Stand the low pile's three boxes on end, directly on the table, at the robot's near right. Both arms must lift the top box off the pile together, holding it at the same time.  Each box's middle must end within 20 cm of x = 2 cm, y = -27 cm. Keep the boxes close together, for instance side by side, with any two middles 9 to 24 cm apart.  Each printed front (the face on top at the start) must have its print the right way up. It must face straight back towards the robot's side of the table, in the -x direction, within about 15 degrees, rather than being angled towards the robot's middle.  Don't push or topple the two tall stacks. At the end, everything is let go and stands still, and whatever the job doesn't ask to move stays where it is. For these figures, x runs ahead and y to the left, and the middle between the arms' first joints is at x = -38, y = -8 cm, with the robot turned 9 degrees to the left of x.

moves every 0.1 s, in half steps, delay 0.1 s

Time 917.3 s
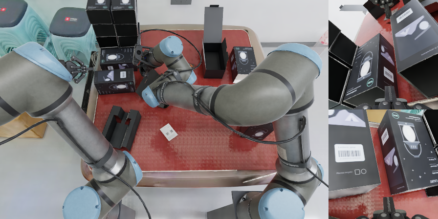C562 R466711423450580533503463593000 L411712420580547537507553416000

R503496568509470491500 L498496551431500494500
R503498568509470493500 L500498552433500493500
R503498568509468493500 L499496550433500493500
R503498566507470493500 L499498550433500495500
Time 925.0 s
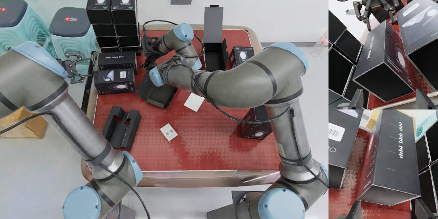C562 R464714434431571515482463591080 L409715421585537537511557418078

R494490499451506528500 L519498436436508483500
R494490501456504525500 L519498438438508485500
R492492499460504522500 L520502440440506484500
R494494501472504517500 L516500448455504489500
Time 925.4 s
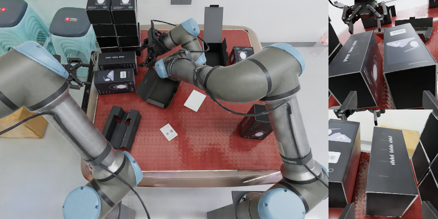C562 R462711433419558497489491599088 L413715408591539515511513401087

R494496501477504513500 L513500456471502493500
R496498500489502505500 L507500475488502497500
L501498490
hold
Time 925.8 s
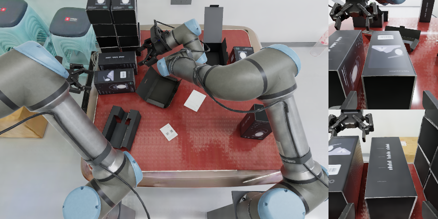C562 R462710433415553493491500600088 L415715403592537509510500400087

hold
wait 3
R488508501 L510506501
R478514502 L523510504
R464522500500498500500 L539516506500502500500
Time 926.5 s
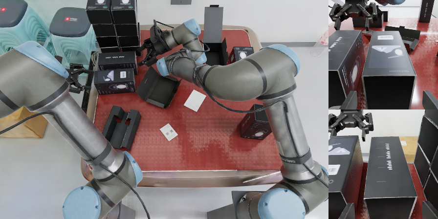C562 R460712434416553492491500600088 L416716403592537509509500400087

R457526497 L547516507
R459526494 L545516505
R465522496 L539514504
R480512498 L522506502
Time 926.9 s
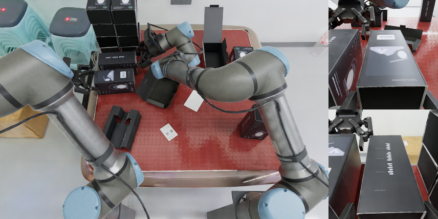C562 R454715433416553492490500600088 L423719404592537508509500400087

R490506499 L510502501
hold
hold
R498500498500500500460 L502498500500500500460
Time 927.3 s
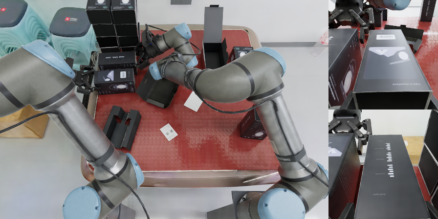C562 R452716433416553492490500600088 L424719404592537508509500400087

R498502498500500500460 L502498502500500500460
R498500498500500500460 L502498502500500500460
R500500500500500500460 L502498502500500500460
R502482498500500500460 L502498500500500500460
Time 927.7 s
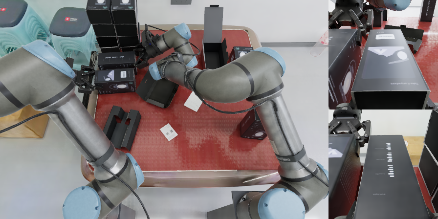C562 R452716433416553492490500600074 L425719404592537508509500400074

R502466496500500500460 L502498500500500500460
R505424493
R507394491500500496490
R538376494500502486490
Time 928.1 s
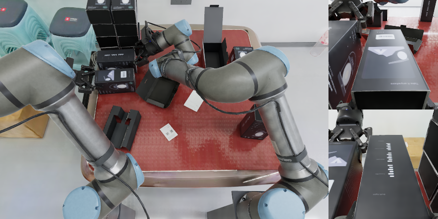C562 R452709432416553492491500600074 L425719404592537508509499400074

R564378497501502476490
R599400503500504466490
R614420510500506460490
R624438513499506456490 L500492500
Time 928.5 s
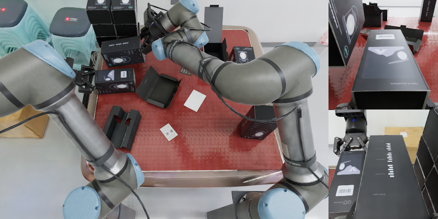C562 R465690432426567493492503600074 L425719404592537508509500400074

R622440511499506456490 L500484498
R623448499499506456490 L500468498
R620450491501506456490 L500456498
R616456471501506456490 L498440496502500504490
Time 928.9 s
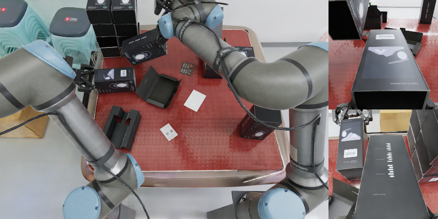C562 R487680432448585494498505600074 L425715403593537508509499400074

R612458460499506454490 L500430496501502508490
R602466437499506454490 L503420494502502514490
R594472423499504454490 L509416493500502516490
R581476409499504456490 L521418488500502522490
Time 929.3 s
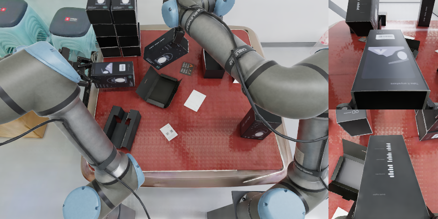C562 R507674424476597495503506600074 L426702403590542507508501400074

R574482401499506454490 L530422485501504524490
R567488396499506454490 L542434479501504528490
R567492394499506454490 L548444477501504526490
R565498394499506454490 L554458476501502526490
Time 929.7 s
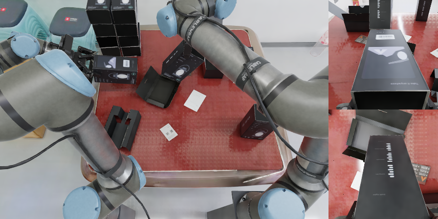C562 R521672406506600495508505600074 L432688399583556506505502400074

R565504394499506454490 L556464476501504526490
R565510396499506454490 L558472476501504526490
R565514396499506456490 L558474476501504526490
R567516396500506460490 L558476478503502526490
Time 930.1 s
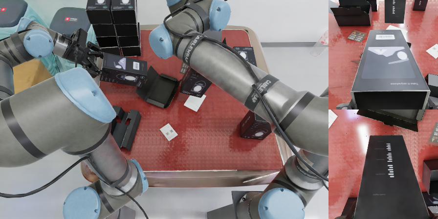C562 R533673386535594493513503599074 L442682395572569504503503400074

R571516396500504466490 L558476478501502526490
R579512395500502480490 L560478475501504526490
R585510396501500490490 L560480475501504526490
R592522401 L560482475501504528490
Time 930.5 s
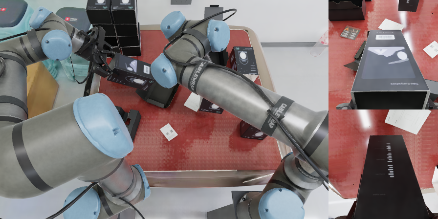C562 R546676367552585492515500599074 L453677391560580504500504400074

R590536408 L560482477501502528490
R576562439 L560484477501502526490
R559580467 L560486477501502524490
R535574492 L552490480500504522490
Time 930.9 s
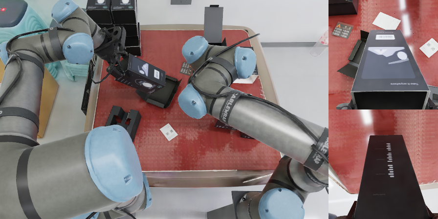C562 R562687352552585492515500599074 L466674386544590503498505400074

R524552495 L544490483502504520490
R510530499 L531492489502502514490
R508522497 L523494491501500510490
R504510500 L510498497
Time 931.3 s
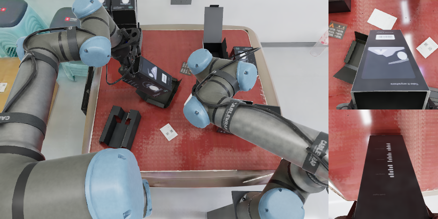C562 R565694352552585492515500599074 L472673383535594503495505400074

R504504500 L504498502
hold
hold
hold
R502502500498500500514
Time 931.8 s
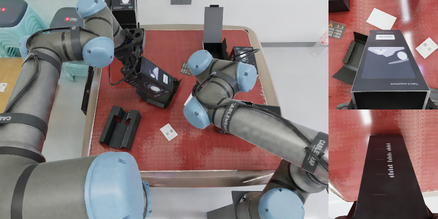C562 R565695352552585492515500599074 L474672382534594503495505400074

R500506498498500500514
R500502498500500500514
R498498498500502500512
R496468500 L502500500
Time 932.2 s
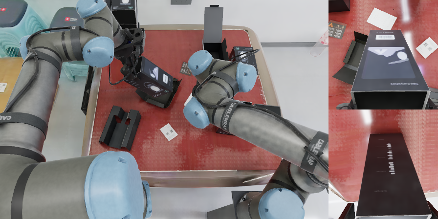C562 R566696352552585492515500599088 L473672383534594503495505400074

R492444501 L504500498
R510408501500500504500 L527496489501502512490
R530390499503500506500 L548492481500502520490
R580406497504500522500 L585488467502504534490
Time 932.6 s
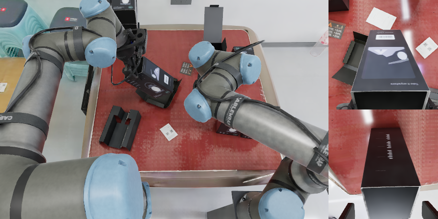C562 R567681352551585491516501599088 L478672381528596503494505400074

R616436495506500534500 L602488461503504542490
R642460490507500544500 L620494455503506548490
R642464490507500544500 L620498455501506548490
R642466490507500544500 L621506450501506548490
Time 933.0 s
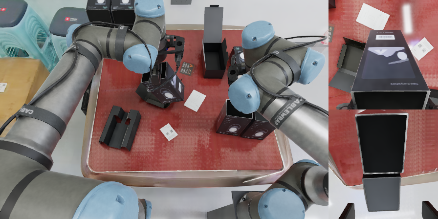C562 R590671351529595495516500599088 L498670373500600504490504401074

R644466490507500544500 L621510450501506550490
R642466490507500544500 L625518450501506548490
R642464492509500543500 L629522450501506546490
R632466494506500538500 L627532448499504530490
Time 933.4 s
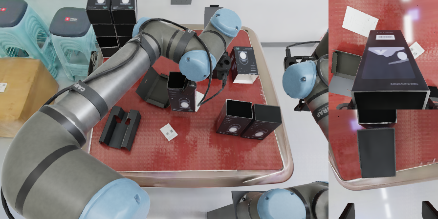C562 R614666349505600499516500599088 L518672366473596505486501401074

R622468495506500534500 L623538448500502516490
R588478496504500520500 L598564459
R562484497503500510500 L579588471
R526492499 L547590487
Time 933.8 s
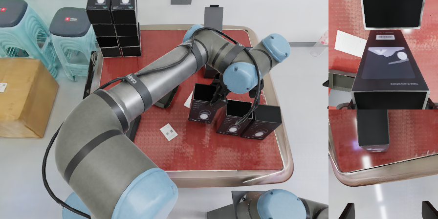C562 R634661348487599502516500599088 L539681357463593506484500401074

R510496501 L531576493
L512548497
L506532495
L500516498
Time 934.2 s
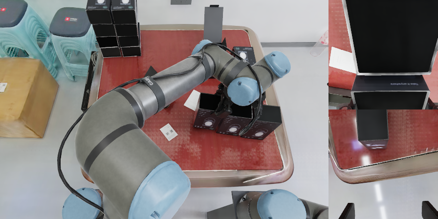C562 R637660348487599502516500599088 L545693356463593506484500401074

L500512498
L500506498
L500504498
hold
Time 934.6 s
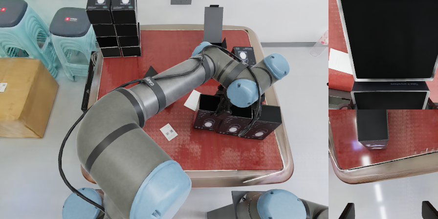C562 R636661348487599502515500599088 L545695356463593506484500401074

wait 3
L498502500500500500514
L498506500500500500514
L500502500500500500514
L500498500500500500508
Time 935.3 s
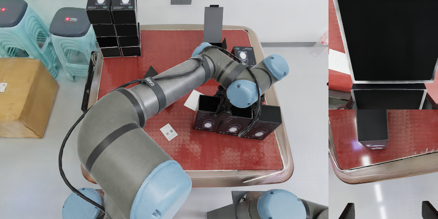C562 R636660348487599502515500599088 L545696356463593506484500401087

L502470500
L502444500
L486404500500500498500
L468386498500500496500
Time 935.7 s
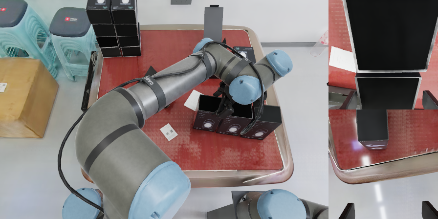C562 R636660348487599502515500599088 L545690356463593505484499401087

L419400497498500484500
L385430497497500472500
L357452496496500464500
L359456497496500464500
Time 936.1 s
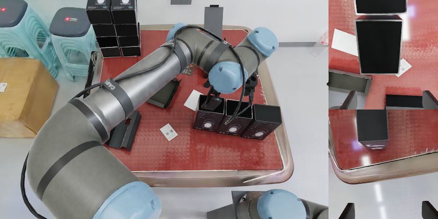C562 R636660348487599502515500599088 L526673355476597503484499401087

L357458496496500466500
L359458495496500466500
L359458495496500466500
L359458495494500464500
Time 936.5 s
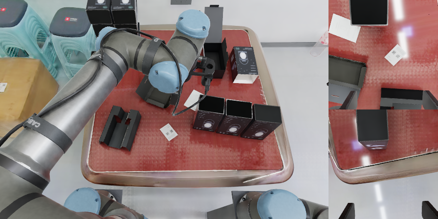C562 R636660348487599502515500599088 L503666354495600501484500401087

L367462495495500468500
L375464496497500472500
L405474496498500484500
L429480498499500490500
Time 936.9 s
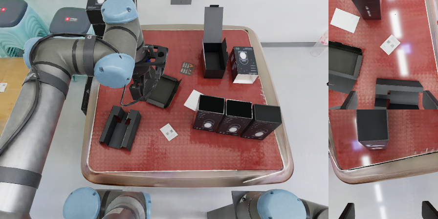C562 R636660348487599502515500599088 L479660353515599498484500401087

L468490498
L486494500
hold
hold
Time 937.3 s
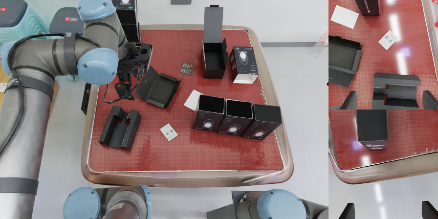C562 R636660348487599502515500599088 L473658353518598497484500401087

hold
hold
hold
hold
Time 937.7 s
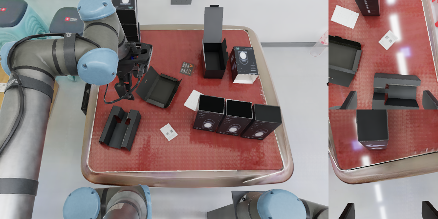C562 R636660348487599502515500599088 L473658353518598497484500401087

hold
hold
hold
hold
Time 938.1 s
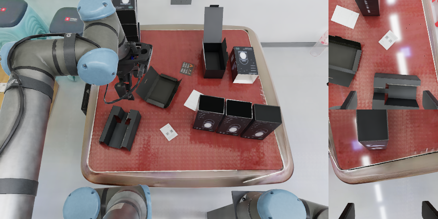C562 R636660348487599502515500599088 L473658353518598497484500401087

hold
hold
hold
hold
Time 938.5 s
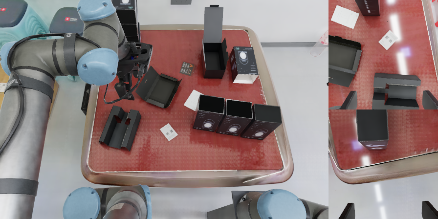C562 R636660348487599502515500599088 L473658353518598497484500401087

done
